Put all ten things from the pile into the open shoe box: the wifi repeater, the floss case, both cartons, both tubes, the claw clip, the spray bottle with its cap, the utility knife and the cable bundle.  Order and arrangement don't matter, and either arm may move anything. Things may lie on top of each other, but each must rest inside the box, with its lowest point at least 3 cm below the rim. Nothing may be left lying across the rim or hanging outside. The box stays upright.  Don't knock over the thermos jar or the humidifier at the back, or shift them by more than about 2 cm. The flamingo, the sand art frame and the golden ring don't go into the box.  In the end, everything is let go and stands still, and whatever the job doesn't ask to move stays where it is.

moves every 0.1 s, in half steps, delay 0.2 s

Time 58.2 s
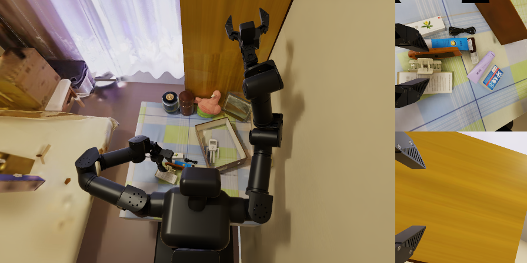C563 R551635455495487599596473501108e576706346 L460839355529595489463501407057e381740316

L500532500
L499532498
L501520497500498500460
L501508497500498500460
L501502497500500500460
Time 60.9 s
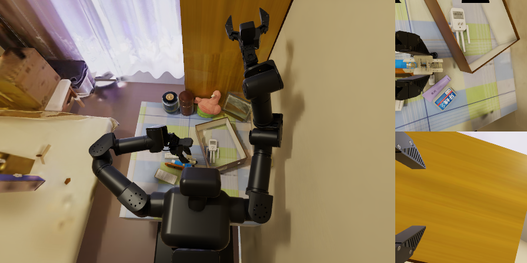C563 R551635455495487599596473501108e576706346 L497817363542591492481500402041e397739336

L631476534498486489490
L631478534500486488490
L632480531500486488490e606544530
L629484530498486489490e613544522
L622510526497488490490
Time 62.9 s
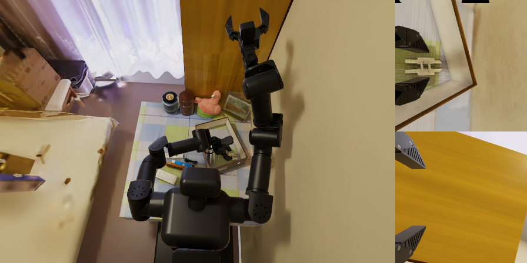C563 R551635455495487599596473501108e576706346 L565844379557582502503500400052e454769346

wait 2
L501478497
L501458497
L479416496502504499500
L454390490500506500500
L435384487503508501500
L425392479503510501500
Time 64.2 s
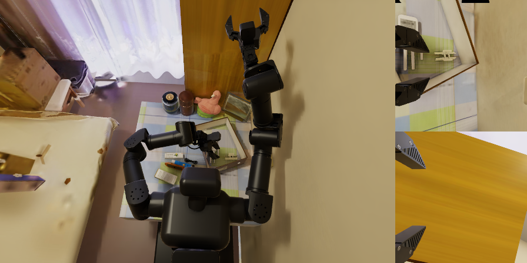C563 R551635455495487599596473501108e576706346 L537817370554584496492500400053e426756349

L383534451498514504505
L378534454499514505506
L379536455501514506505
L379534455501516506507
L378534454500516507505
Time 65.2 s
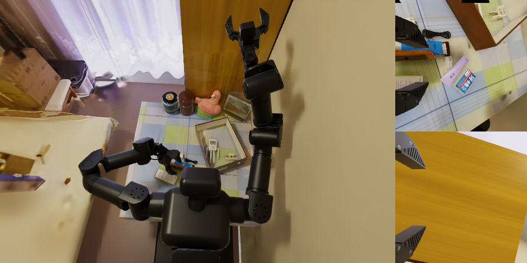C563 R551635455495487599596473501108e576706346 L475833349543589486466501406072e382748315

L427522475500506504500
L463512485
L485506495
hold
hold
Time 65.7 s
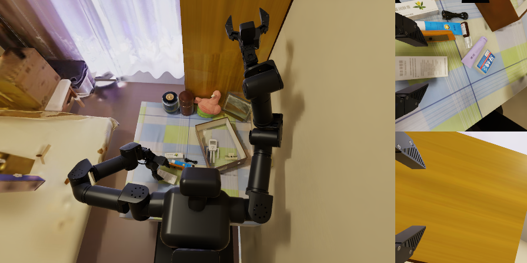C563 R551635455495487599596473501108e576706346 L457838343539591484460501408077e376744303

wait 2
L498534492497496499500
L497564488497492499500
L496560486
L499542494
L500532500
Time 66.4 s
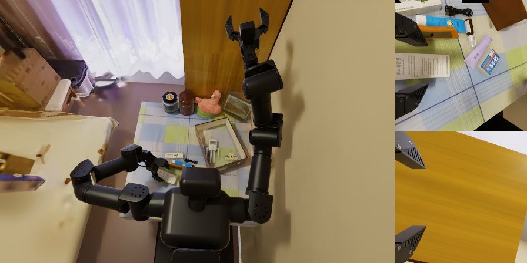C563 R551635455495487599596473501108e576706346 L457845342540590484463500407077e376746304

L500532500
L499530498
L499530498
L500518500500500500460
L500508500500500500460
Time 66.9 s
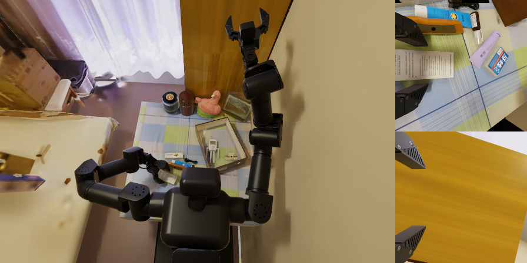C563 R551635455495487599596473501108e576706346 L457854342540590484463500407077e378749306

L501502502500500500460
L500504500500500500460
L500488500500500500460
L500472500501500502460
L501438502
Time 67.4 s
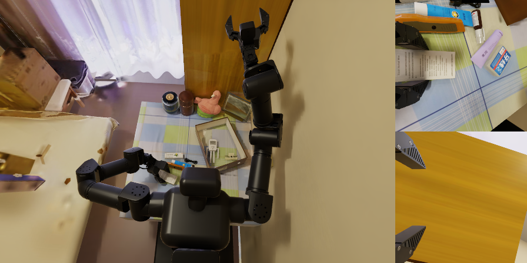C563 R551635455495487599596473501108e576706346 L457855341540590484463499407059e378749307

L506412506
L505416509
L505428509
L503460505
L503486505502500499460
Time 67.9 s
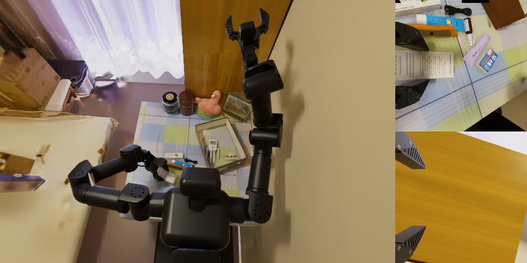C563 R551635455495487599596473501108e576706346 L456840341539591483463499407054e375744302

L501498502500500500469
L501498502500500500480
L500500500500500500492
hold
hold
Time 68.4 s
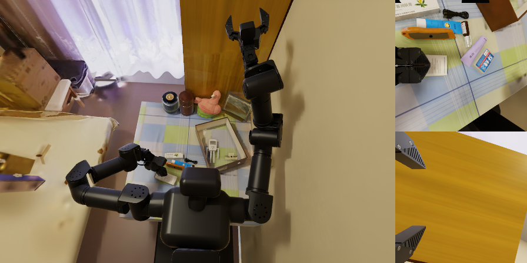C563 R551635455495487599596473501108e576706346 L457836341539591484463499407000e375742301

hold
L500510500500500500520
L500518500500500500520
L501524497500500500536
L501524497500500500525
L501524497500500500535
L499524498500500500525
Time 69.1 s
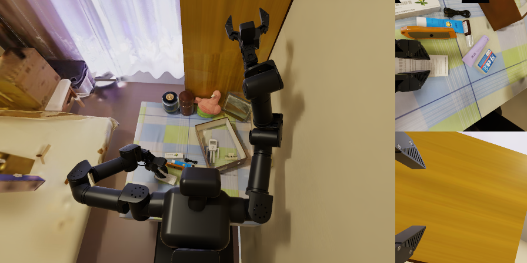C563 R551635455495487599596473501108e576706346 L457840341539591484463500407027e375743302

L499526498500500500536
L499526498500500500526
L501528497500502500517
L501530497500500500506
L501532497
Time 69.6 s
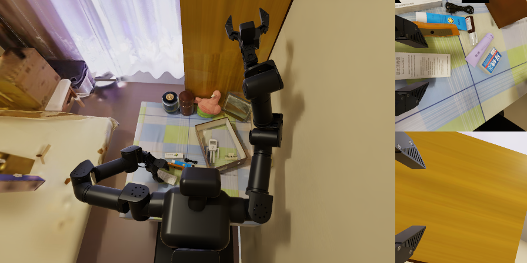C563 R551635455495487599596473501108e576706346 L456846341539591484463500407074e376746304

L499532498
L499532498
L499530498
L501518497500500500460
L502508499500500500460
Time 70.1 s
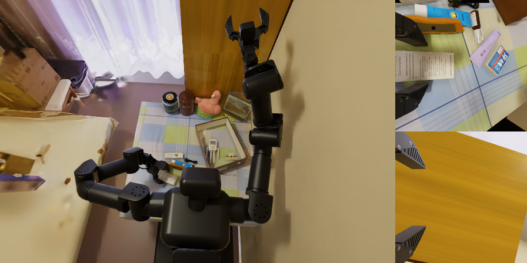C563 R551635455495487599596473501108e576706346 L456854341539591484463500407077e378748306

L500502500500500500460
L500502500500500500460
L500486500500500500460
L500472500500500500460
L502438503
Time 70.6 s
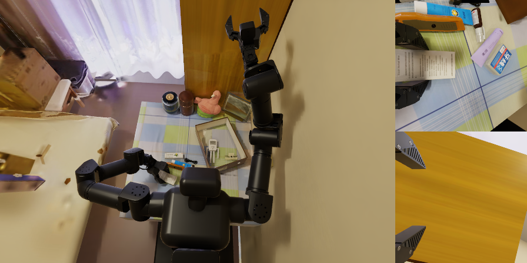C563 R551635455495487599596473501108e576706346 L456855341539591484463500407059e378749306

L503414505
L505416509
L507428508
L505460504
L503484505
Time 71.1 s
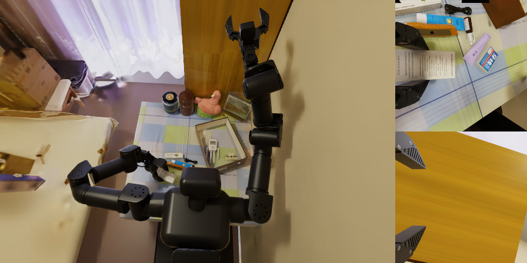C563 R551635455495487599596473501108e576706346 L456840340539591484463499407059e375743301

hold
hold
L505468504
L508438505499498498490
L538416529499482498490
L565410547497468502490
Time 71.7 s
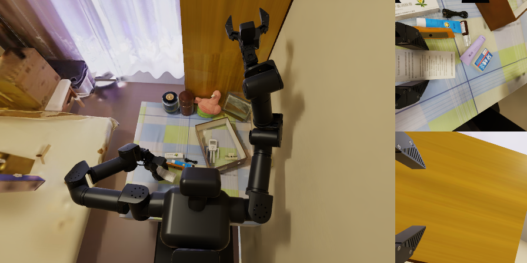C563 R551635455495487599596473501108e576706346 L457833340539591483463499407059e375742301

L599436565495458503490
L614470575492448502490
L616488575491446501490
L614492584491444501490
L613496582489444497490e599580590
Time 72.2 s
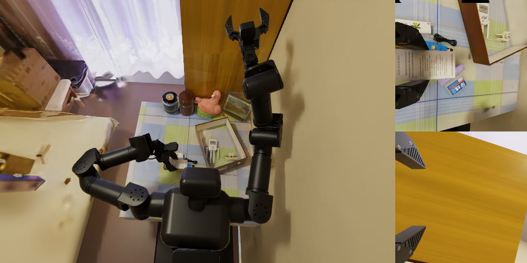C563 R551635455495487599596473501108e576706346 L478819353543590491501490400059e383744317

L616496583490444494490e604584571
L618496579488440491490
L620498585488438491490
L625502586487434489490e594542537
L621506584488436491490
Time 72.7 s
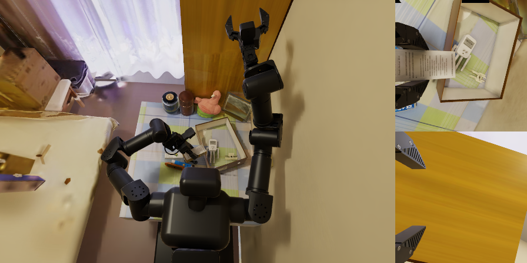C563 R551635455495487599596473501108e576706346 L507817373546588506548481414059e407759338

L614510572488442491490
L616506571491442489490
L614510567493442488490
L614514563493442488490
L594544554496448489490
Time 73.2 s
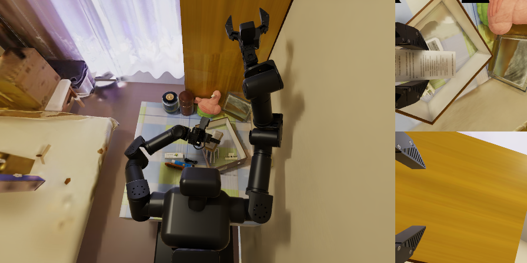C563 R551635455495487599596473501108e576706346 L539817395546585526584468455059e431770343

L578572542496456489490
L538606517496470493490
L512614500498482497490
L495604496496490500490
L500580493
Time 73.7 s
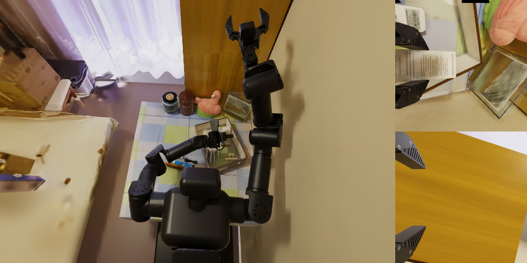C563 R551635455495487599596473501108e576706346 L557832406541581542591459490059e452780338

L500552500
L499540498
L499520498500498500514
L501510497500498500513
L502504499500500500511
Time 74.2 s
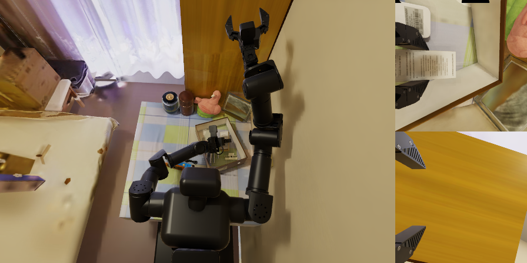C563 R551635455495487599596473501108e576706346 L557848406540582542591459493059e455784335

L502502499500500500505e497492506
Le495492508
hold
hold
hold
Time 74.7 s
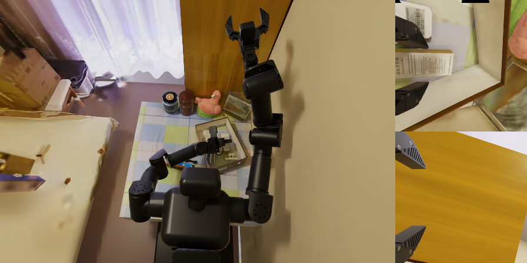C563 R551635455495487599596473501108e576706346 L557849406540582542591459494070e455783336

hold
L502476499
L502452499500502500500
L503404501501522502500
L501370502503540505500
L486370496507554508500
L478394474506562510500
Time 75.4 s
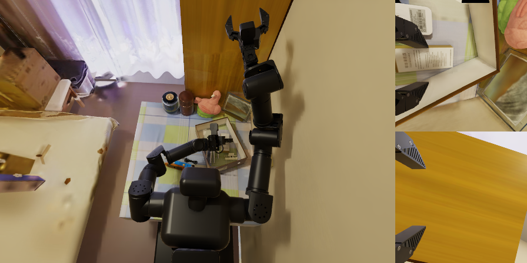C563 R551635455495487599596473501108e576706346 L557837404543583536590460484070e452779339

L462436455506562510505
L458464444508562509505
L449492433509564511508
L450494427511564510506
L447498427510562508508
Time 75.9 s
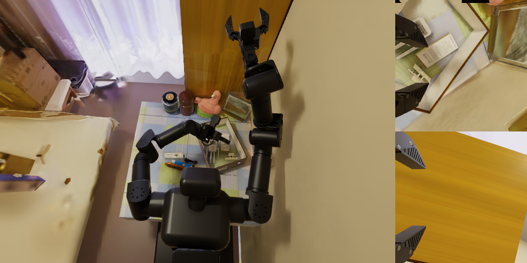C563 R551635455495487599596473501108e576706346 L550818392551585513570468436075e442760350

L450500423510564508505
L450500423511564507507
L451498420512564505505
L448500419511566503508
L450502418511566503506
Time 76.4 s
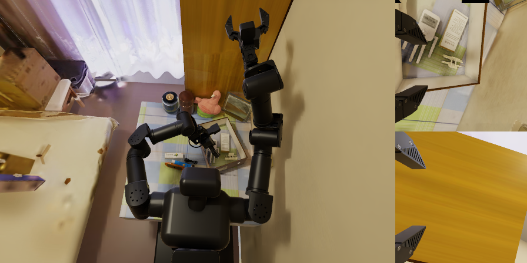C563 R551635455495487599596473501108e576706346 L538818372547588491523478405084e434750353

L447504418513564502507
L447504418512564500505
L447506418511566498507
L447506418511564498505e466486490
L443524415510564497507e467502487
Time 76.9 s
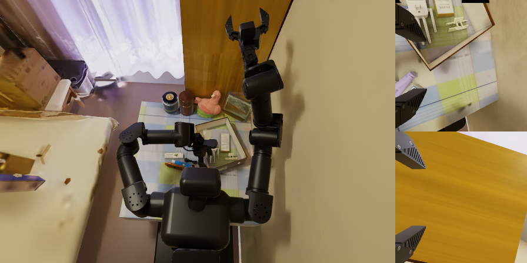C563 R551635455495487599596473501108e576706346 L525818352537589475465489407094e423740352

L447538410508564493505
L445568414504556495500
L449586421504550495500
L460582436502536499500
L471564450498524501500
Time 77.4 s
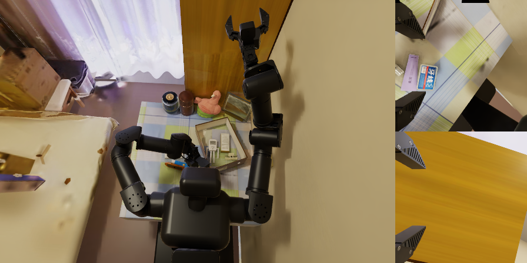C563 R551635455495487599596473501108e576706346 L512827332525591467420500440102e417740349

L489534477499510498500e499526494
L496512493e494518494
hold
hold
hold
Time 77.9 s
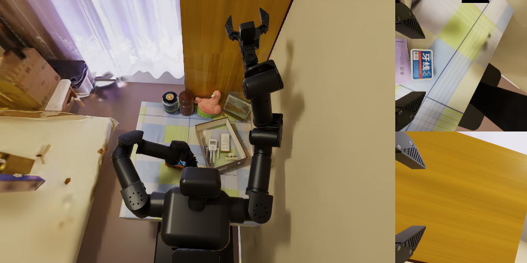C563 R551635455495487599596473501108e576706346 L507838324521591463412500452102e416746348

hold
L500538500
L500574500
L497570495
L498546497
L500536500
L499536498
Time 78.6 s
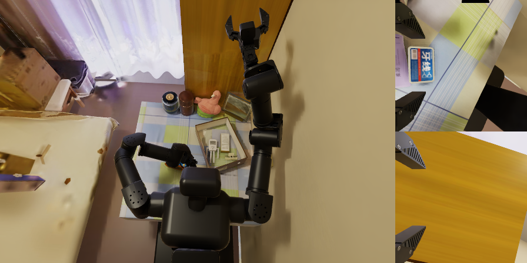C563 R551635455495487599596473501108e576706346 L507849324521591463412501452102e419751348

L499534498
L500534500
L500522500499500503460
L500510500499500503460
L500502500500500500460e498510497
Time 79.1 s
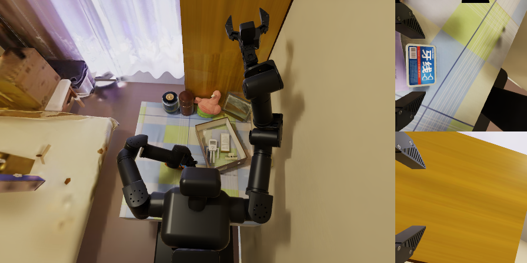C563 R551635455495487599596473501108e576706346 L507856324521591463412500452100e421755348

L498504501500500500460e495510496
L500488500500500500460
L500472500500500500460
L501438502
L503416505
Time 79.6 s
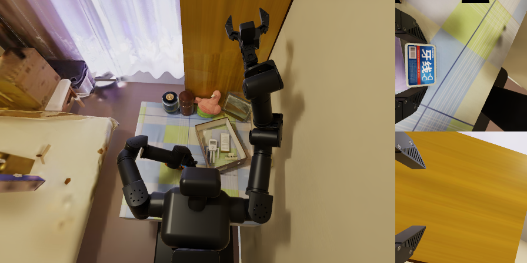C563 R551635455495487599596473501108e576706346 L507856323520591463412500452085e420755347

L506418506
L503430505
L502462503
L502488503e495502496
Le498508497
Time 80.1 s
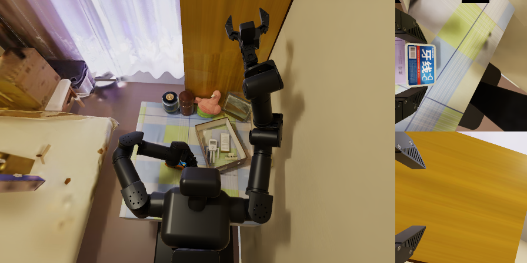C563 R551635455495487599596473501108e576706346 L507839324520591463412500452085e416748348

hold
hold
hold
L504472502
L506444506500498500490
L525420534499484498490
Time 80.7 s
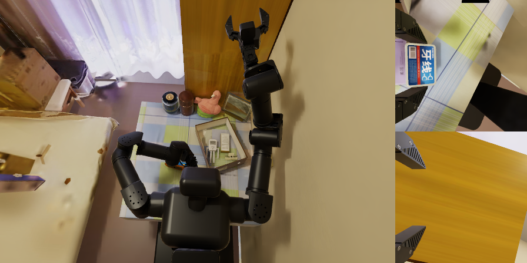C563 R551635455495487599596473501108e576706346 L507837324520591463412500452085e415747348

L542410556498470497490
L562436586498456492490
L575468604497448490490e515524503
L579492611493442492490e527542503
L584496606492442491490
